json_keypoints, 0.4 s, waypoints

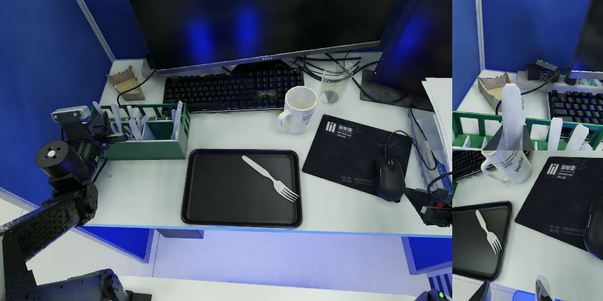R 209 -278 204, 65 47 -59, 17 -86 -49, 30. L 389 379 185, 99 4 -11, 5 -99 11, 11. Camera -2 3 723, 49 11 -87, 7 -99 -9
{"right": {"points": [130.4, -334.0, 274.9, 204.7, -256.3, 215.9, 213.3, -299.2, 191.5]}, "left": {"points": [269.7, 374.2, 198.0, 389.7, 363.2, 186.6, 388.2, 394.2, 183.1]}}

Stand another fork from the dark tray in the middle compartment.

{"right": {"points": [130.4, -334.0, 274.7, 204.7, -256.4, 215.7, 213.3, -299.1, 191.3]}, "left": {"points": [268.0, 376.1, 176.8, 388.0, 368.8, 167.7, 386.9, 392.7, 165.2]}}
